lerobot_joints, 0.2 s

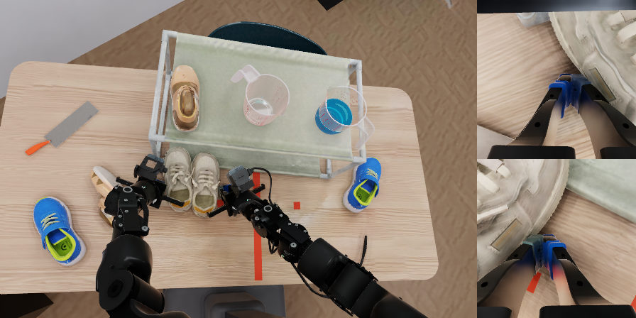R joints 29 -6 -52 31 33 -5 -4, 309 95 13, 49 44 -76, 46 -87 -20, 0. L joints -35 -33 48 29 -45 -32 18, 319 254 14, 38 -26 -89, -37 -92 11, 0. Camera 155 199 864, 27 -17 -95, -2 -99 17
{"right_j1.pos": 29.4, "right_j2.pos": -6.1, "right_j3.pos": -51.9, "right_j4.pos": 31.4, "right_j5.pos": 32.5, "right_j6.pos": -4.8, "right_j7.pos": -4.2, "right_grip.pos": 0, "left_j1.pos": -35.2, "left_j2.pos": -32.6, "left_j3.pos": 48.0, "left_j4.pos": 28.7, "left_j5.pos": -44.7, "left_j6.pos": -32.0, "left_j7.pos": 17.7, "left_grip.pos": 0}

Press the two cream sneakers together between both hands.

{"right_j1.pos": 30.5, "right_j2.pos": -6.0, "right_j3.pos": -56.0, "right_j4.pos": 31.6, "right_j5.pos": 36.8, "right_j6.pos": -5.2, "right_j7.pos": -3.0, "right_grip.pos": 0, "left_j1.pos": -35.3, "left_j2.pos": -32.5, "left_j3.pos": 48.3, "left_j4.pos": 28.7, "left_j5.pos": -45.0, "left_j6.pos": -32.8, "left_j7.pos": 17.1, "left_grip.pos": 0}
